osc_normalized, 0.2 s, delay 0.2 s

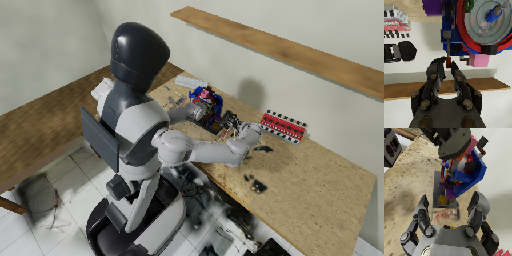R 516 -161 217, 11 96 -26, 92 1 40, 100. L 507 -69 276, 86 9 -50, -11 99 0, 11. Camera -269 -590 1164, 47 43 -77, 67 -74 0

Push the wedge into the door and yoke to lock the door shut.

[0.000, 0.000, 0.000, 0.000, 0.000, 0.000, -0.65, 0.000, 0.003, -0.017, 0.000, 0.000, 0.000, 1.00]
